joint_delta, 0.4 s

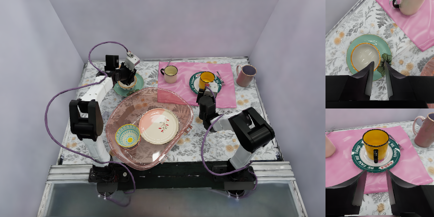R joints 27 97 33 52 40 8, 410 -207 103, 97 -21 -15, -22 -98 1, 42. L joints -6 107 85 -22 22 30, 495 211 145, 65 -43 -63, -64 -75 -14, 24. Camera -183 16 952, 51 2 -86, 0 -100 -3

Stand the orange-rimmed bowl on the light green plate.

R500500500500500500501 L498508527441500499499
